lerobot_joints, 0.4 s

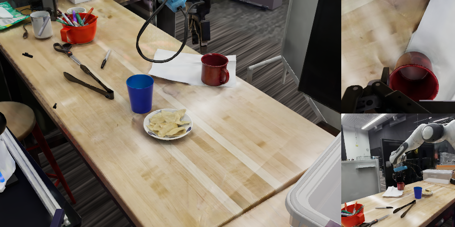R joints 9 32 -13 -90 -3 120 25, 682 -56 121, -6 -15 -99, 45 88 -16, 88. Camera -95 -855 690, 51 62 -60, 77 -64 0
{"j1.pos": 8.9, "j2.pos": 32.3, "j3.pos": -13.4, "j4.pos": -89.6, "j5.pos": -2.8, "j6.pos": 119.7, "j7.pos": 25.1, "grip.pos": 100}

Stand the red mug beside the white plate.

{"j1.pos": 6.5, "j2.pos": 43.2, "j3.pos": -11.5, "j4.pos": -74.4, "j5.pos": -0.3, "j6.pos": 115.0, "j7.pos": 22.7, "grip.pos": 100}
